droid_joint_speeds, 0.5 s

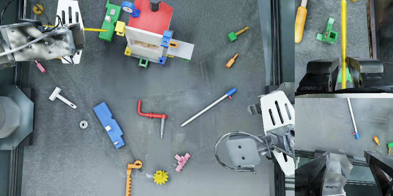R joints 12 -25 28 -6 86 -6, -20 -243 224, 10 4 -99, 95 31 11, 59. L joints 25 5 26 37 65 -170, 252 208 118, 48 23 -84, 88 -11 47, 7. Camera 2 -2 719, 8 1 -100, -1 -100 -1

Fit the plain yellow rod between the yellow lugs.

[0.03, 0.67, -0.48, -0.75, -0.18, -0.14, 0.01, -0.83, 0.18, 0.19, 0.73, 0.32, 0.00, 1.00]
